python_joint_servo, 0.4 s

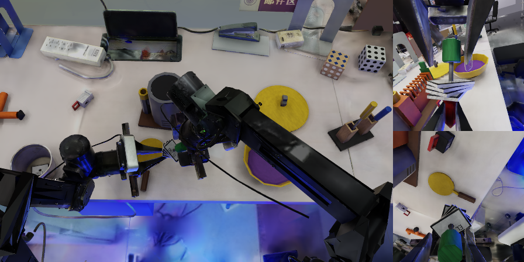R joints 46 111 108 -65 -7 121, 306 34 180, 16 36 -92, -94 -22 -25, 36. L joints -13 104 31 69 66 21, 310 70 133, 19 -98 -3, -95 -17 -27, 15. Camera -11 8 840, 47 -2 -88, -2 -100 1
right.servo_j([0.811, 1.937, 1.887, -1.127, -0.122, 2.107])
right.gripper.move(0.036)
left.servo_j([-0.224, 1.815, 0.543, 1.202, 1.152, 0.374])
left.gripper.move(0.015)

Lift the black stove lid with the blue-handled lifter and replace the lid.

right.servo_j([0.807, 1.926, 1.884, -1.131, -0.108, 2.110])
right.gripper.move(0.037)
left.servo_j([-0.218, 1.816, 0.544, 1.191, 1.139, 0.371])
left.gripper.move(0.000)
